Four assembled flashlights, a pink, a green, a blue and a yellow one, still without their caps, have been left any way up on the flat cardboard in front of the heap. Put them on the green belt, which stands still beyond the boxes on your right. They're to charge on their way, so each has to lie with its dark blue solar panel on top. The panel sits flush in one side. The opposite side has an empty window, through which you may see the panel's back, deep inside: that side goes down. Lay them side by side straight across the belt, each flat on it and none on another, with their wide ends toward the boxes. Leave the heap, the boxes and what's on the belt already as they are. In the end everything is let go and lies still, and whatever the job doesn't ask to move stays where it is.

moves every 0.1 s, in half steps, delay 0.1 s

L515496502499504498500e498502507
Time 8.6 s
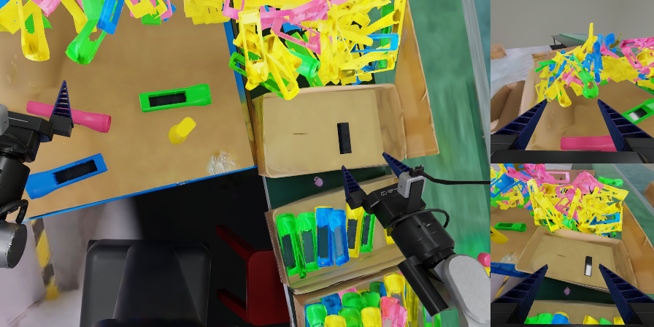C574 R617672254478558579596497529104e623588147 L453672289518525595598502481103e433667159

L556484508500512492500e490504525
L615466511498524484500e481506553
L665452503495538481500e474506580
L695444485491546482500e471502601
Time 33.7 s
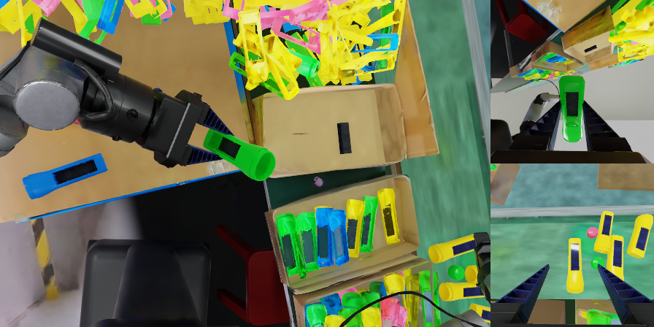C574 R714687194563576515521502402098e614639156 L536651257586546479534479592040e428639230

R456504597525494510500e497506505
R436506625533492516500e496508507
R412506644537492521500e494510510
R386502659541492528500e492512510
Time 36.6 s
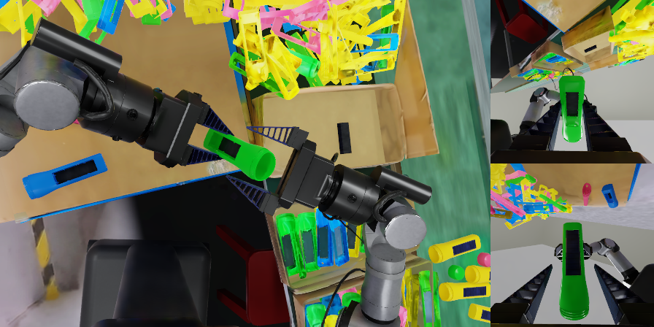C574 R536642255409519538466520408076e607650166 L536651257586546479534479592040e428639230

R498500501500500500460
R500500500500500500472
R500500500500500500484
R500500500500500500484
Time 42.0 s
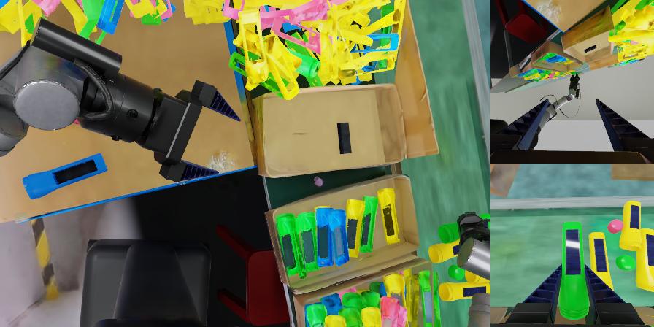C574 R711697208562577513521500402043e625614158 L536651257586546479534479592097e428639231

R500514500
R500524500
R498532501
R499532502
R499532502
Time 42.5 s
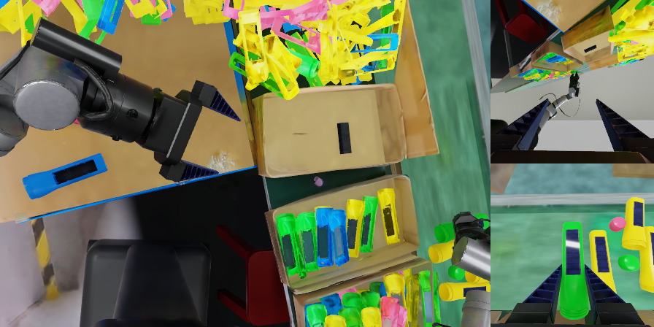C574 R711701208562577513521499402043e625617160 L536651257586546479534479592097e428639231

R499532502
R501526502
R499522502
R499514502500500500516
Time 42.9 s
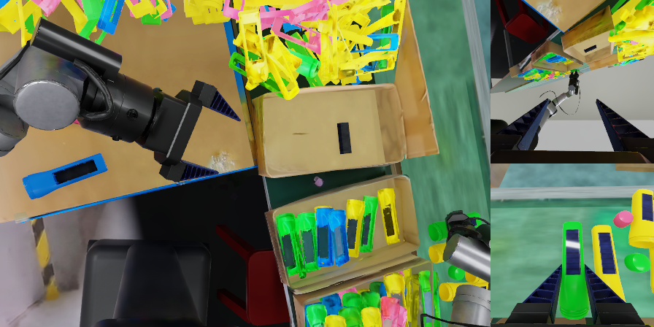C574 R711706208562577513521500402043e624621162 L536651257586546479534479592097e428639231

R498508501501500502516
R499504502502500501513
hold
R498490501
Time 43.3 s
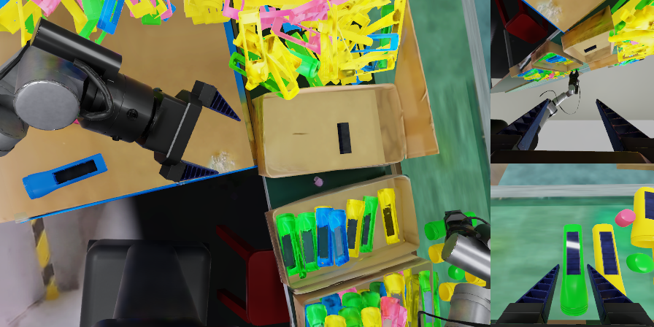C574 R711707208562577513521500402057e624622162 L536651257586546479534479592097e428639231

R498478501
R502468501
R501470502
R500478500
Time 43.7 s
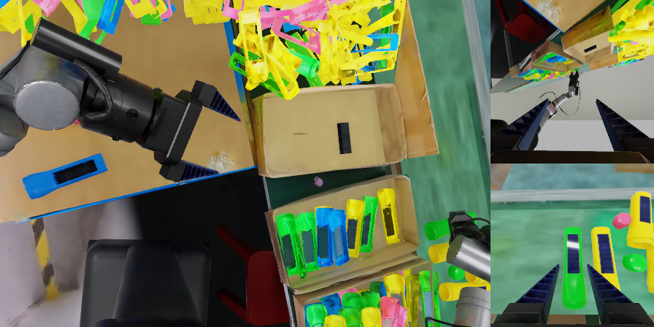C574 R711703208562578513521500402057e625619160 L536651257586546479534479592097e428639231

R500478500500500500540
R499474502500500500540
R501468504500500500528
R501470502500500500509
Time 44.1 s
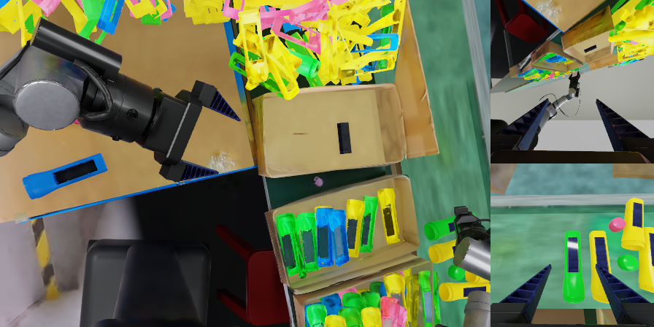C574 R711698208562578513521500402094e625615159 L536651257586546479534479592097e428639231

R500470500
R498470501
R501470502
R501470502
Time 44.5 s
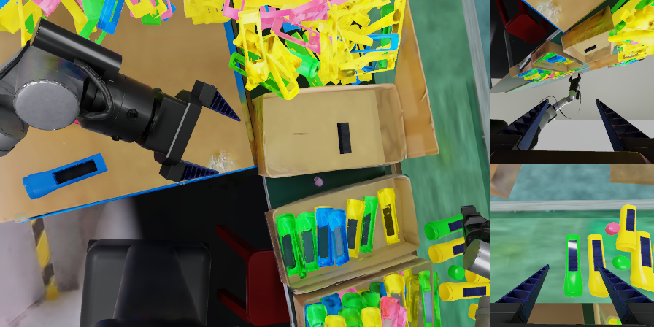C574 R711693208562577513521499402099e626611157 L536651257586546479534479592097e428639231

R501470502
R501470502
R501482502
R498494501
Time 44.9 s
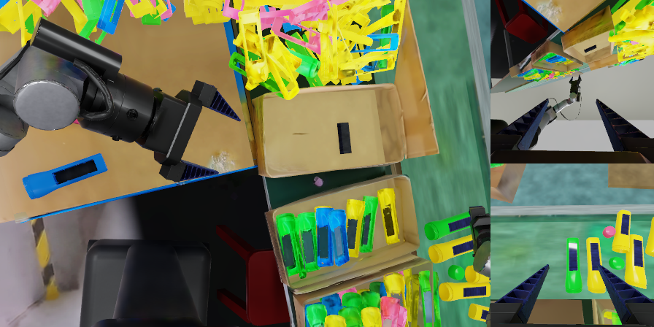C574 R711687208562577513521499402099e626607157 L536651257586546479534479592097e428639231

hold
hold
hold
hold
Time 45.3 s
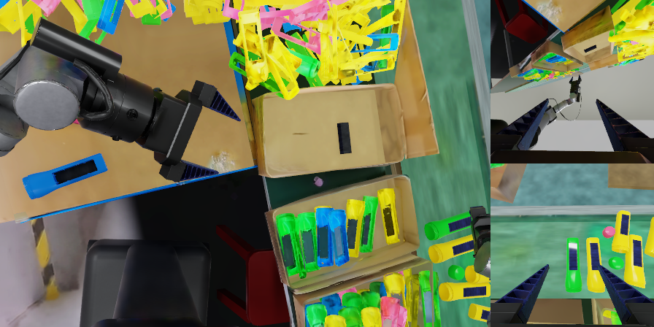C574 R711687208562577513521499402099e626607156 L536651257586546479534479592097e428639231

L499502498502502501500e498498501
L497508497509504504500e497494503
L494518493520510505500e493490504
L491528490529516509500e489484505
L486536487536520511500e486478508
L479542485543524513500e482472509
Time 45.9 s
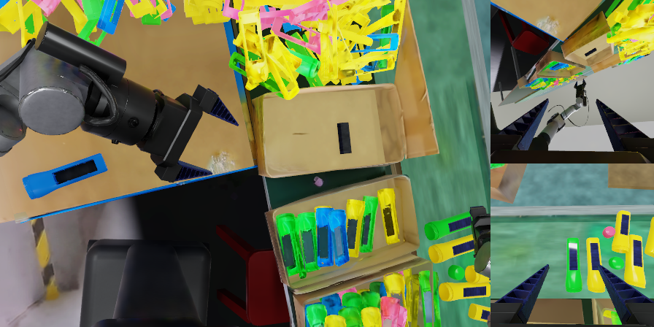C574 R711687208562577513521500402099e626607156 L534655256582553480542466584097e426636232

L473548484548528516500e479468508
L467552484552534517500e478464510
L459556486555540518500e477462508
L449560487555544520500e475458507
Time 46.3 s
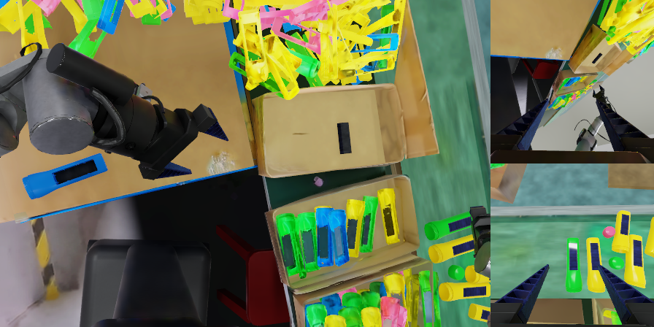C574 R711687208562577513521500402099e626607156 L528665253572568485563446556097e422629233

L441560489556548522500e472454505
L431560490554552523500e472454503
L425558491550556524500e471452500
L417554493548556524500e470452498
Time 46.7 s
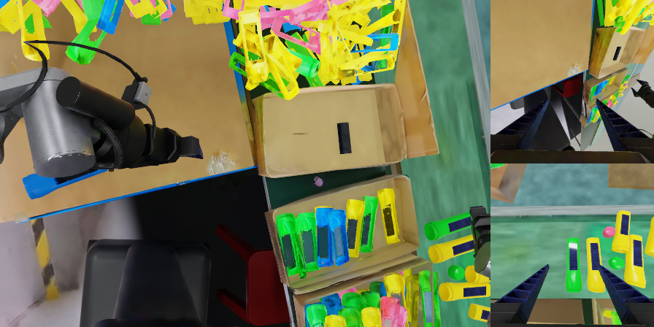C574 R711687208562577513521500402099e626607156 L515677252556582492583444506097e416620234

L414550494544558523500e469452494
L411544493539558523500e471454491
L411540493535556524500e472454489
L412534490531556523500e474456486
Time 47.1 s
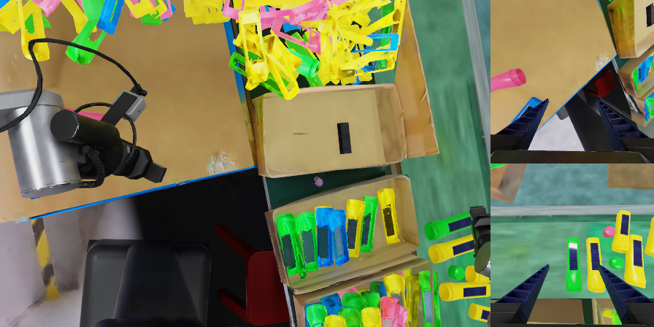C574 R711687208562577513521500402099e626607156 L497687251540592500582464456097e410611233

L416528487524554520500e475460486
L418524489522548519500e475462484
L425520489517544518500e477466483
L434514485513542517500e481470484
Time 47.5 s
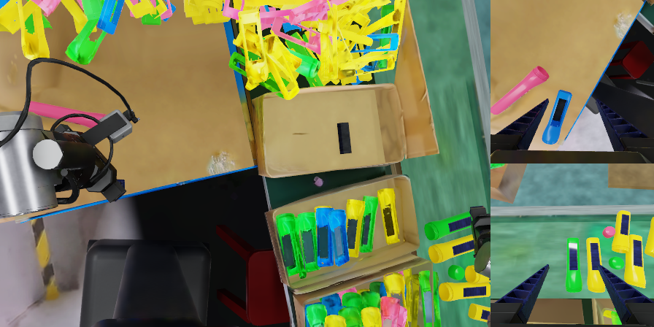C574 R711687208562577513521500402099e626607156 L480692250527596505562486423097e405603230

L443510487512536513500e483474484
L451508488509530510500e483478484
L460508488506524509500e488484487
L473504491504518507500e492488492
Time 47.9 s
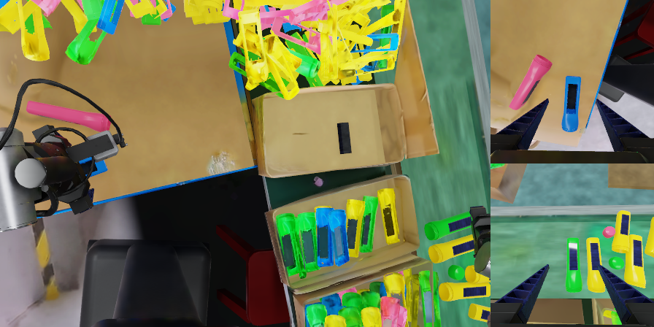C574 R711687208562577513521500402099e626607156 L469694247520598507542498409097e401598226

L486502493501510504500e497494497
L493502498e499496498
hold
hold
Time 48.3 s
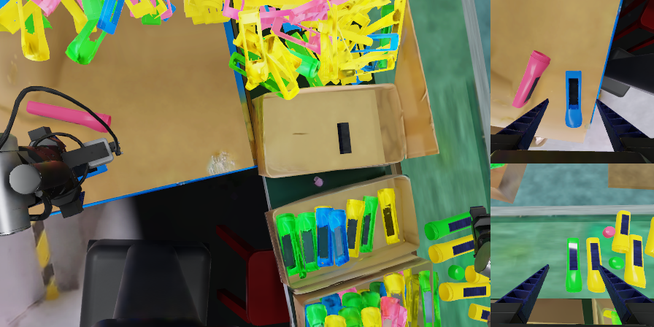C574 R711687208562577513521500402099e626607156 L467695246518598507537500407097e400596226

hold
hold
L502518499500500500467
L506538498500500500467
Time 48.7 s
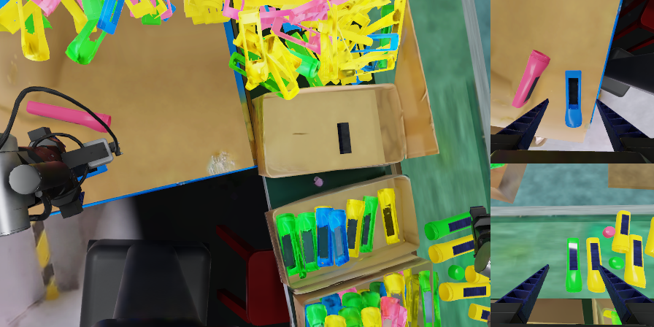C574 R711687208562577513521500402099e626607156 L467695247518598507537500407091e401597226

L507550494498498501479
L505550495
L503546497
L503540497
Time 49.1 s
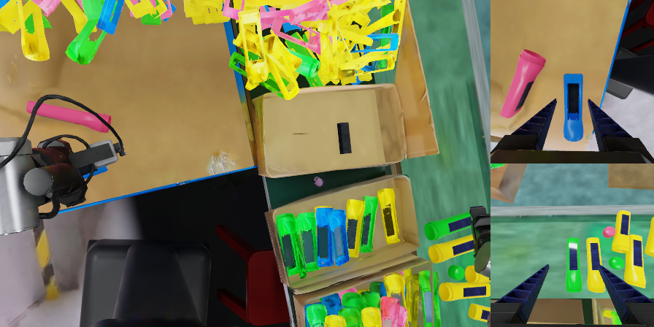C574 R711687208562577513521500402099e626607156 L468704247518598508537500407065e403602228

L501530498
L501524496
L501516498500500500460
L501510498498500501460
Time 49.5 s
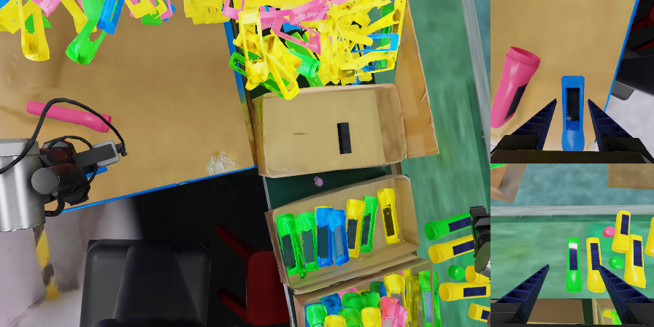C574 R711687208562577513521500402099e626607156 L468709247518598508537500407058e404605229

L501506498498500501474
L499504496500500500485
L499504498500500500485
L499504498498500501485
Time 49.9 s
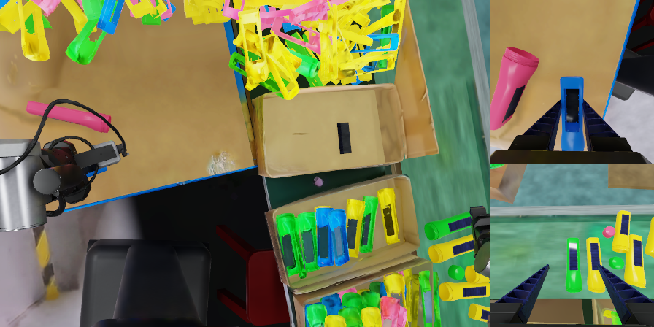C574 R711687208562577513521500402099e626607156 L468710247518598508537501407040e404605229

L499476498
L499448498
L503430503
L503430503
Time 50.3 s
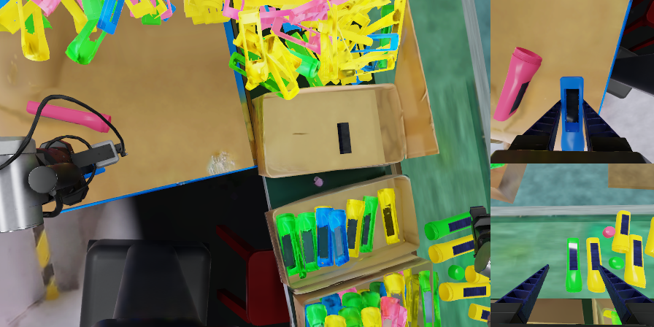C574 R711687208562577513521500402099e626607156 L468704246517598506537499407040e403602228

L503458503
L503486503
hold
hold
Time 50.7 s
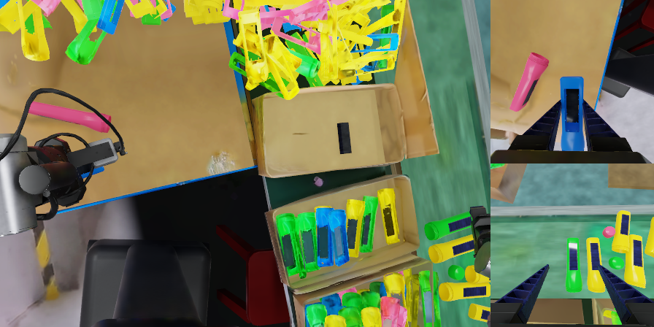C574 R711687208562577513521500402099e626607156 L468697247518598507537500407040e402598227

hold
L511498501499496498490e502504501
L536496509495484491490e511514510
L573492518489470482490e522528521
L608482525483458474490e534540528
L642468526474446466490e544554532
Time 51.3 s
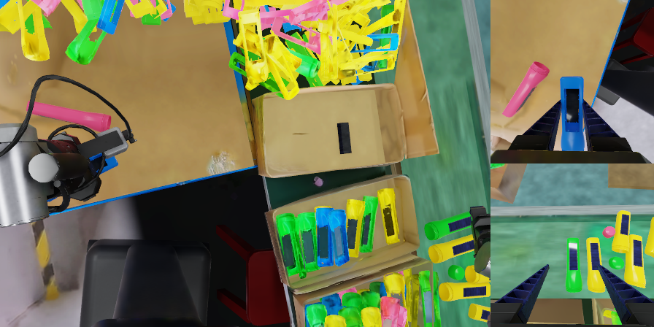C574 R711687208562577513521500402099e626607156 L478695249525597505550491414040e405602230

L667450527462436458490e551566530
L683428525450430451490e559574526
L685406527438426446490e561578519
L676386529425426446490e563582510
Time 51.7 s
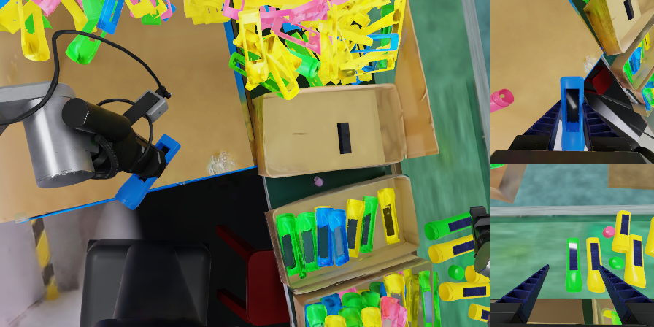C574 R711687208562577513521500402099e626607156 L513683253554584494574450454040e416614235

L655370537415428444490e565582501
L627364547406436444490e561578494
L594370556405444447490e557570487
L560384562411454454490e549562483
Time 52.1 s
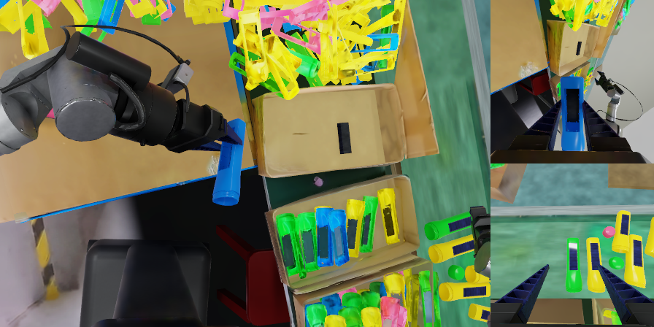C574 R711687208562577513521500402099e626607156 L543656260586549485551420531040e429630236

L535408561425466460490e541550483
L516434552442476468490e531538485
L505464534464486481490e518524489
L502486514485494492490e507510494
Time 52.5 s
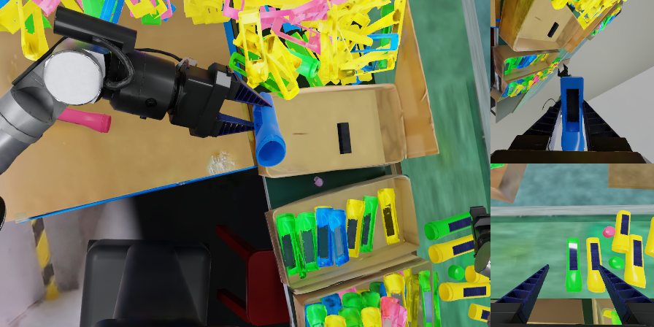C574 R711687208562577513521500402099e626607156 L550639270597519489521437575040e436639233

L501496502
hold
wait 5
R491500519505500503500e501500502
R461500569517498510500e502500506
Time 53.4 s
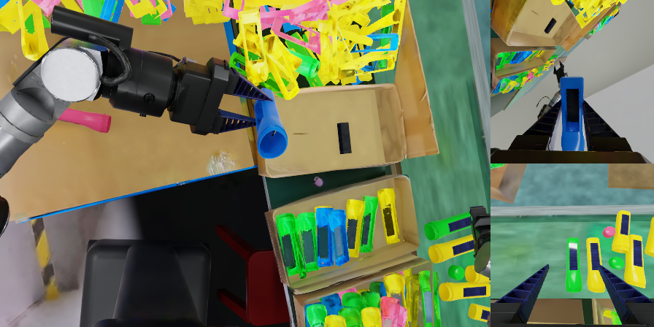C574 R711687209562578513521500402099e626607157 L550638271598517490518440578040e437640232

R414496635534496520500e501500512
R361484691548492531500e503498518
R310462723555488543500e504496524
R260436732558486553500e503494528
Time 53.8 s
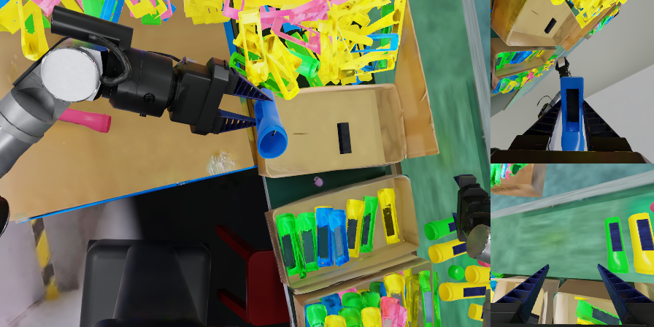C574 R689685237546581536520530407099e627607159 L550638271598517490518440578040e437640232

R347450639534490532500e503496518
R321436621531486539500e501496520
R234406634536484563500e502494524
R302420597525484541500e501494520
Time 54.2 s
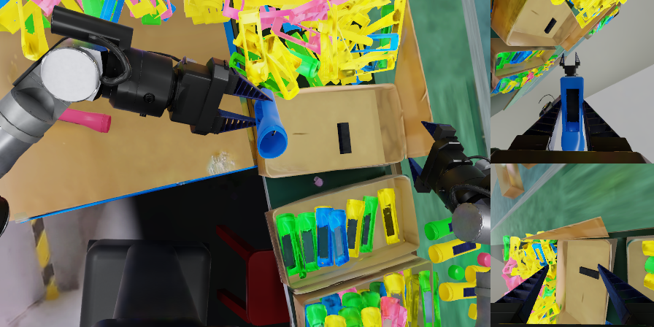C574 R647673270515578561509561421099e627606163 L550638271598517490518440578040e437640232

R298416559517482541500e501494518
R227390540515480564500e502492522
R300412525513480542500e500492516
R321422490506480536500e500492515
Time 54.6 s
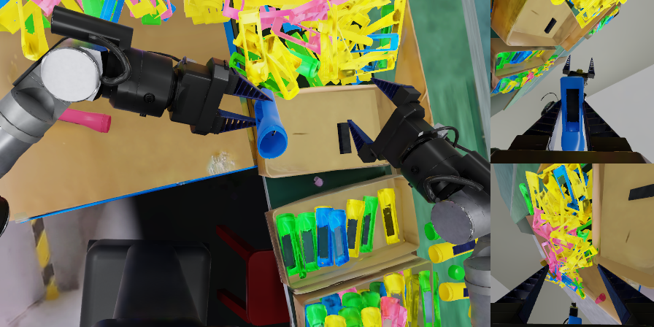C574 R600654283480567571493571430099e628604168 L550638271598517490518440578040e437640232

R275404463497476551500e501490520
R255392438495468551500e500488525
R312422424491472538500e501490518
R367448430490480525500e499492513
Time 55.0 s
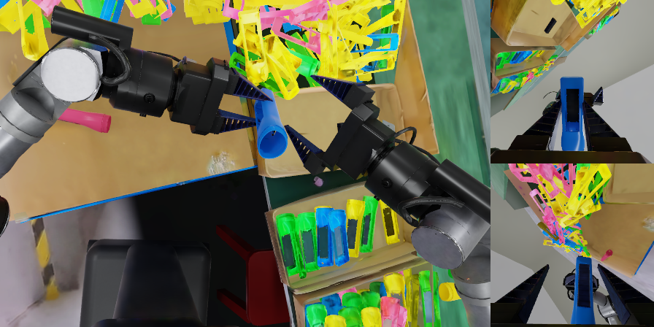C574 R558636274448557563482565426099e628603171 L550638271598517490518440578040e437640232

R423470454493488514500e500494508
R468486482499494504500e499496504
R493496498
hold
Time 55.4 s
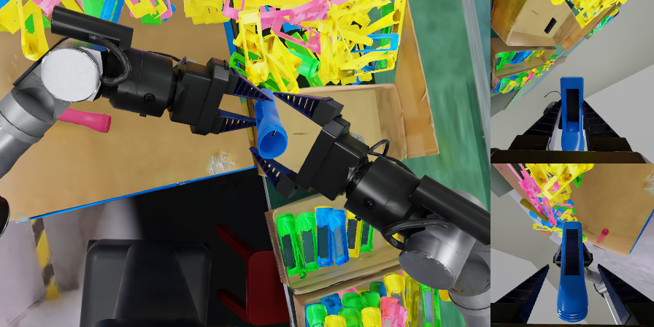C574 R544630266438555557482560422099e628602173 L550638271598517490518440578040e437640232

hold
hold
R501500502500500500460
R501498502500500500460
R501498502500500500460
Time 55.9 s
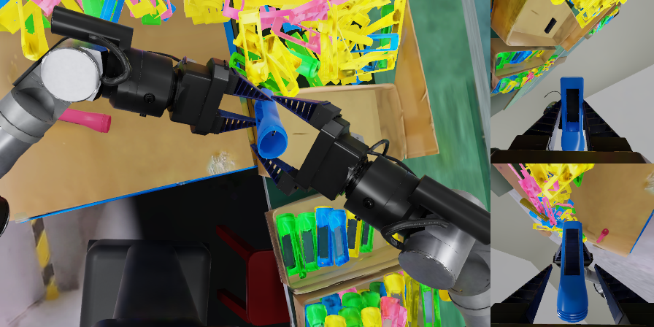C574 R544630266438555557482560422076e628602173 L550638271598517490518440578040e437640232

R501500502500500500460
R500500500500500500472
R500500500500500500484
R500500500500500500484
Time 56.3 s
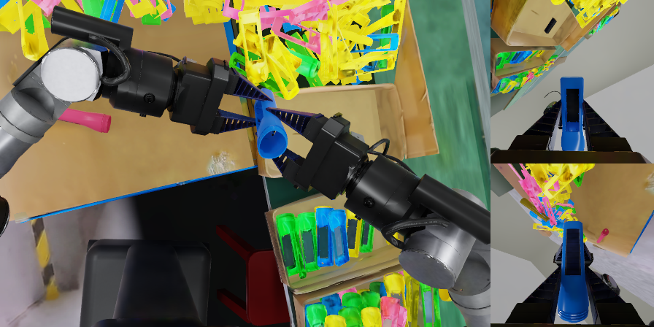C574 R544630266438555557482560422043e628602173 L550638271598517490518440578040e437640232

R500500500500500500484
R500498500 L500500500500500500540
L500500500500500500540
L500500500500500500540
L500500500500500500529
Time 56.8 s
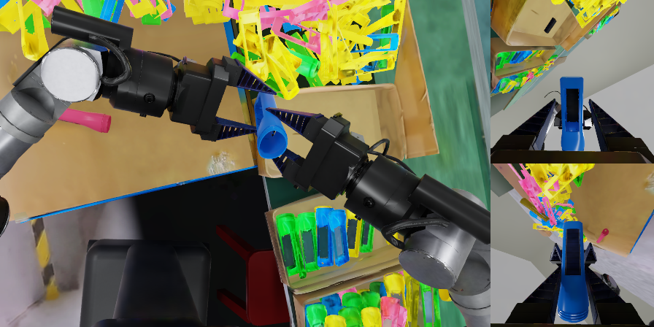C574 R544630266438555557482560422043e628601173 L550638271598516490518440578075e437640232

L500500500500500500516
L500500500500500500506
hold
hold
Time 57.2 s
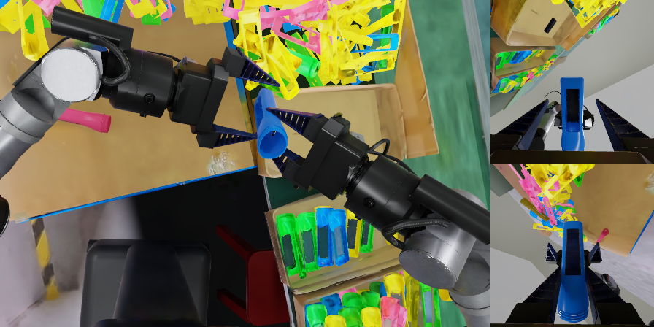C574 R544630266438555557482560422043e628602173 L550638271598516490518440578097e437640232

R508500508501502498490e500502500
R537504529508506492490e500506500
R578510558518510481490e499514498
R623518579523516469490e499522496
R665524590526520460490e499528496
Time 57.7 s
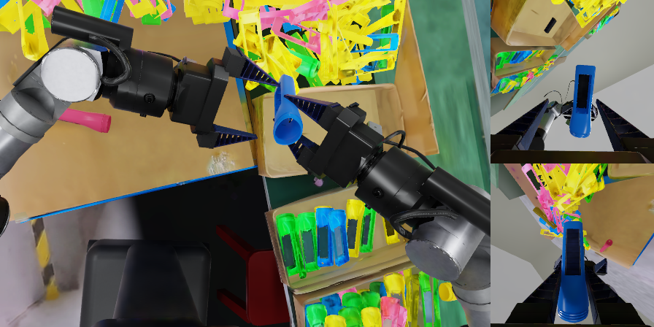C574 R556632274447556564486569429043e628603173 L550638271598516490518440578097e437640232

R704534590524524452490e498532494
R742548576516530444490e497534495
R770562549508534438490e497536495
R789576511497534435490e494540493
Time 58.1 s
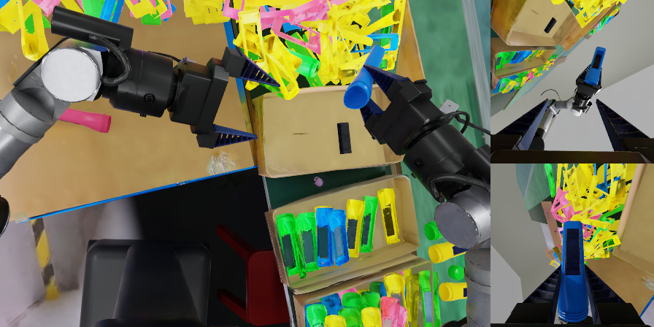C574 R600640291483558579505581441043e627609172 L550638271598516490518440578097e437640232

R795596466482534434490e492540494
R789608420469534440490e492540494
R768616378458532445490e490540492
R737620343450528453490e490538492
